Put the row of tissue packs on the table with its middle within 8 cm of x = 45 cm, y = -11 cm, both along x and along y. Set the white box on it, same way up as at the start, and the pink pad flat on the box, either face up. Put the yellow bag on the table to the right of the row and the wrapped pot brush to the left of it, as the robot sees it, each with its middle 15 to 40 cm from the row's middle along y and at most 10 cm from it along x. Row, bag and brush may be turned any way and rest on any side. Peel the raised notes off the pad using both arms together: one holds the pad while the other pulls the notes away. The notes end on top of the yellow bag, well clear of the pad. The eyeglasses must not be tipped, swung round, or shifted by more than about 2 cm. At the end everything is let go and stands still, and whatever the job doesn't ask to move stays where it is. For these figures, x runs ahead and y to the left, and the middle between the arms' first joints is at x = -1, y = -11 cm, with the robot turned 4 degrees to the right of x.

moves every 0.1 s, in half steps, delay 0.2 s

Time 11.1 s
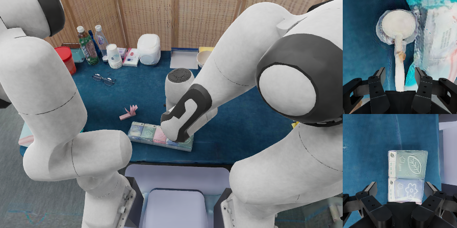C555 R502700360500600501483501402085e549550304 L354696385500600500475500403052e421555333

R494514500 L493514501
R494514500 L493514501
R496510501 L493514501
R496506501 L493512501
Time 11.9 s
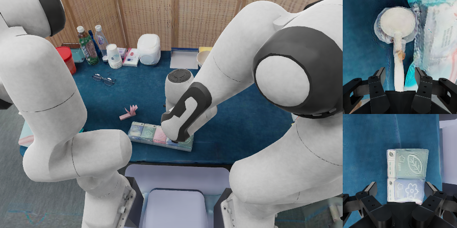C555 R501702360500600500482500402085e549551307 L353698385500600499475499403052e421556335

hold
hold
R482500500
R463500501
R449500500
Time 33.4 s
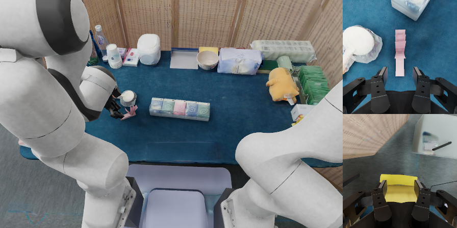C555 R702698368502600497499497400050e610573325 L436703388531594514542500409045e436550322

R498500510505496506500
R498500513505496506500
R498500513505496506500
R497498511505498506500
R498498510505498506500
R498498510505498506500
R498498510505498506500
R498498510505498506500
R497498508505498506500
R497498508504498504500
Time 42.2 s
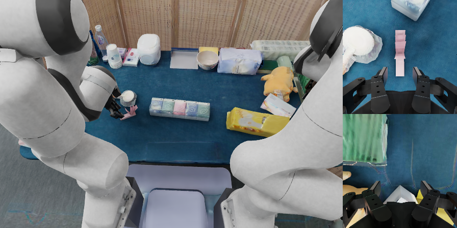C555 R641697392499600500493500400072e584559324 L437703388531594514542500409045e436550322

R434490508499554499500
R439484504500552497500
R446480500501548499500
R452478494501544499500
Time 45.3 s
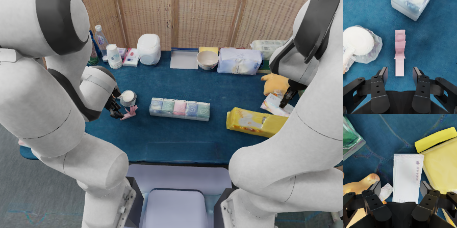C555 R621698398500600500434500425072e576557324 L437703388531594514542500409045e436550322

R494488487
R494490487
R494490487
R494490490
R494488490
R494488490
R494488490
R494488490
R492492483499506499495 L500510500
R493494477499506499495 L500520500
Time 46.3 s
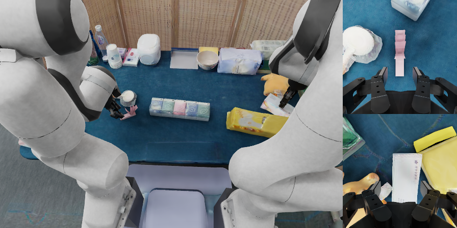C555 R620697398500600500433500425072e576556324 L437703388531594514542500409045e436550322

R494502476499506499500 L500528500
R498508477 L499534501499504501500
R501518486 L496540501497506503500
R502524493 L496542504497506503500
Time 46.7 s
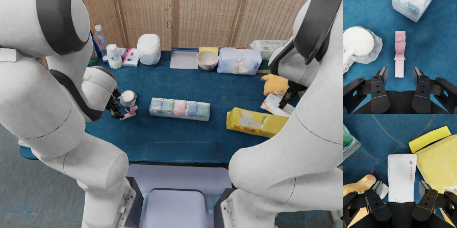C555 R619697395499600500431499428067e575556322 L437703388532593516544501410045e437550322

R503530497 L495542510499506501500
R504536502 L496542514499506501500
R504542504 L496540517499506501500
R505548506 L498540518497506500500
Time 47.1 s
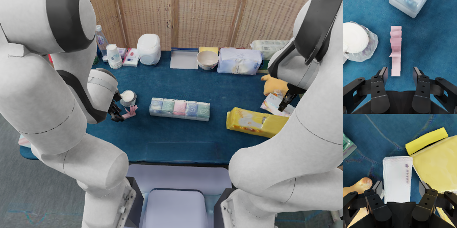C555 R619698393500600500431499428067e575556322 L437706386531594516543501410045e438551325

R504542507500502500460 L498534518
R502534509500502500460 L498530518
R501526510501500501460 L496524520
R498524507499500501460 L498520518
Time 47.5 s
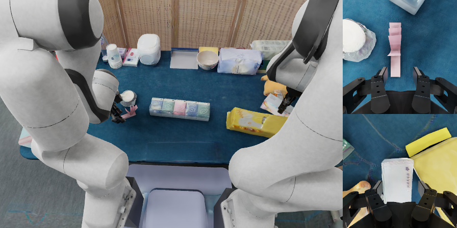C555 R619701393501600500430500428057e576557324 L437709386531594515543500410045e440552329

R500526508499500501460 L496518517
R500526508499500501460 L498518515
R500526508499500501460 L498518515
R500526508 L498518515
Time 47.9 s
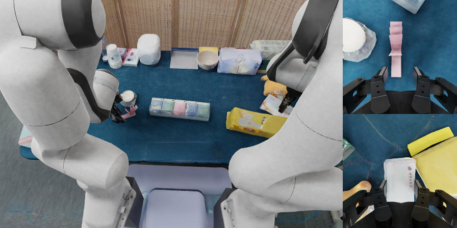C555 R620701393501600500430501429047e576557324 L437710386531594514542500409045e441552330

R500526508 L498518515
R500526508 L498518515
R500526508 L496518514
R494518508499492501490 L494518508
R488510508499482501490 L496514504
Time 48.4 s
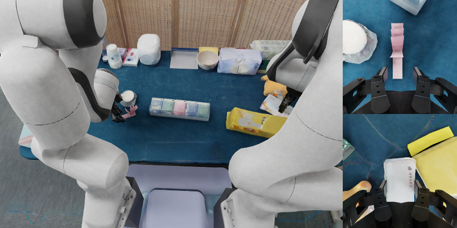C555 R619701393501600500430501429047e576557324 L437710387532594515542500409045e441553331

R484488506499478501490 L497508500
R481464506499474501490
R483434505499478501490 L501496499
R487406504499484501490 L503494497
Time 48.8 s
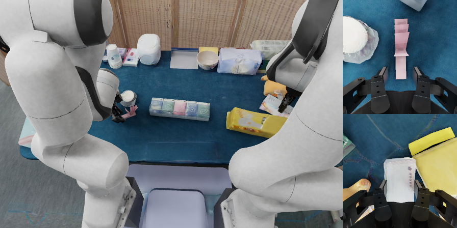C555 R619701393500600500433500426047e576556324 L436713388532594513541499409045e443554335

R476394503500486500490 L503494497
R466392501501488499490 L503494497
R442418498501486499490 L503494497
R420446494500486497490 L503494497
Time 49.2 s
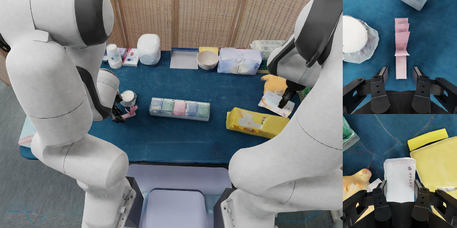C555 R616693395499600500439499421047e574554318 L436713389531594513541499409045e443554336

R404470489499486499490 L503494497
R399484489497486497490 L503494497
R401486489497486497490 L503494497
R406484490499486496490 L502494496
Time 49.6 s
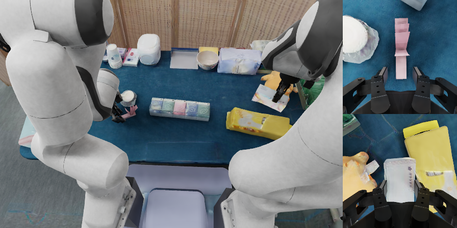C555 R605686396499600501444500417047e570551310 L436713389531594513541499409045e443554336

R410482492500486497490 L502494496
R411480494502486496490 L502494496
R411480494502486496490 L502494496
R410480495502486496490 L502494496
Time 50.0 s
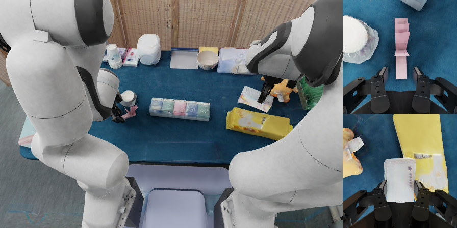C555 R589686395498600499449498414047e567550308 L436713389531594513541499409045e443554336

R410480495502486496490 L502494496
R411480496503486495490 L502494496
R411482496503486495490 L502496496
R411482496503486495490 L500496494
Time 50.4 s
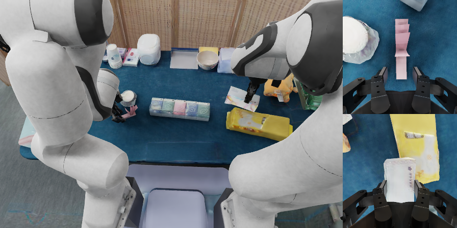C555 R575686395498600499456498410047e565549306 L436712389532594513541499409045e443554335

R412482498502486496490 L499498496
R412482498503486497490 L499498496
R414482499503486497490
R412482501503486497490
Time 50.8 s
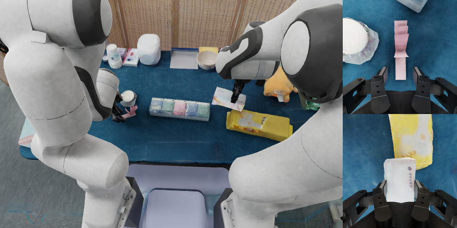C555 R560685395499600499462498408047e562549305 L437712389532594514541500409045e442554335

R411482502503486497490
R408482505503486497490 L497500497
R406480509503488497490
R406482512503488497490
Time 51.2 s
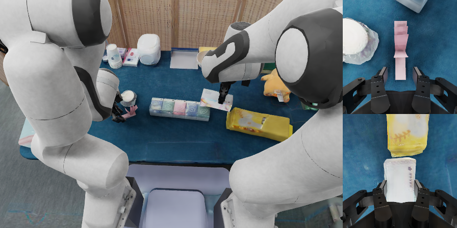C555 R546685394499600499469498405047e560549305 L437712388532594514541500409045e442554334

R406484512501488499490
R406488512500488497490
R407492513499488499490
R409496515497488497490
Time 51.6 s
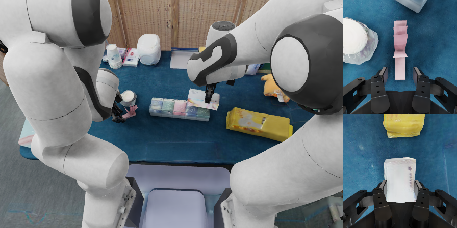C555 R532683394499600501476500403047e557549304 L437712388532594514541499409045e442554334

R415500516497488497490
R424500517497490497490
R437504516497490497490
R448506517499492496490
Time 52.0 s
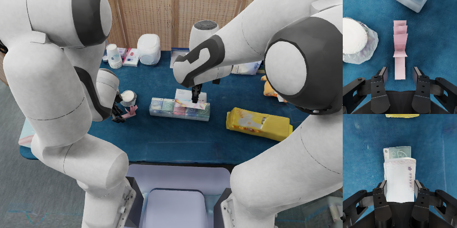C555 R518682394499600501482500402047e555550306 L437712388532594514541499409045e442554334

R461512516499494496490
R469516517499496496490
R479518516
R483520517
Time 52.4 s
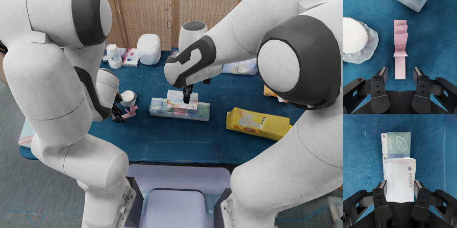C555 R510683394498600500485500401047e553551309 L437712388532594514541500409045e442554334

R489514518
R490514519
R489514521503496497490
R490512519504496496490
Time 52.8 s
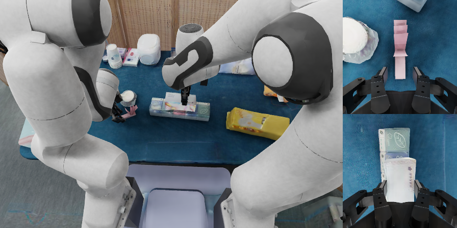C555 R509686393499600498486498401047e552551312 L437712388532594514541500409045e442554334

R490514519
R490516519
R490514519
R492510518
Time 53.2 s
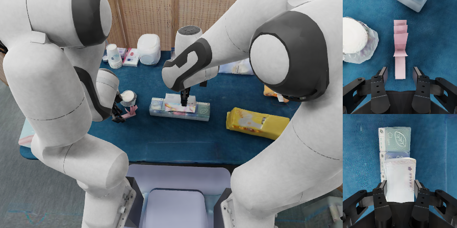C555 R509688394500600498487498401047e551552314 L437712388532594514541500409045e442554334

R493504519
R493502519
R493500519
R493500519
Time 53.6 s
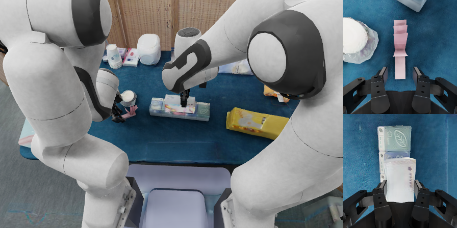C555 R508690393500600498487498401047e551552315 L437712388532594514541500409045e442554334

R493500519
R493500519
R493500519
R493502517
R495504510
R497504505
hold
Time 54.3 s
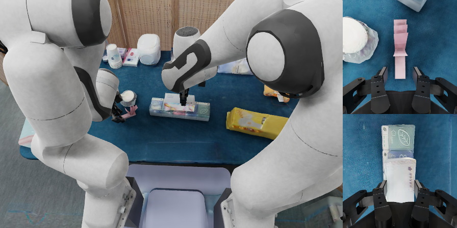C555 R508689395501600500487500401047e551553316 L436712388532594514541500409045e442554334

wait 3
R500502500
R500504500
R500508500
R501510499
R501508499499500501539 L501500499500500500460
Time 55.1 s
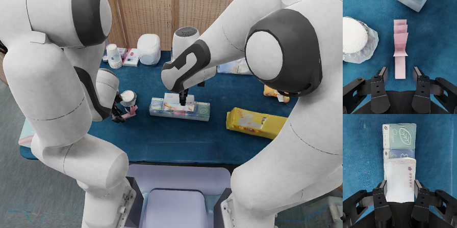C555 R507690396501600500487500401047e551553317 L436712388532594514541500409045e442554334

R501506499499500501539 L501500499500500500460
R501506499499500501539 L501500499500500500460
R501506499499500501530 L500500500500500500472
R501504499499500501517 L500500500500500500484
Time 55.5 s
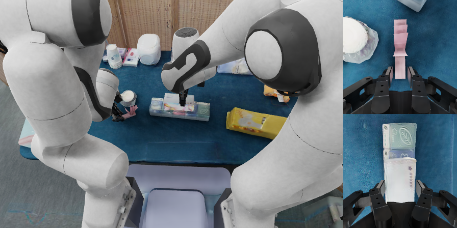C555 R507690396501600500487500401056e551553317 L436712388532594514541499409028e442554334

R503504497 L500500500500500500484
R503504497 L500500500500500500484
R503502497
R503502497
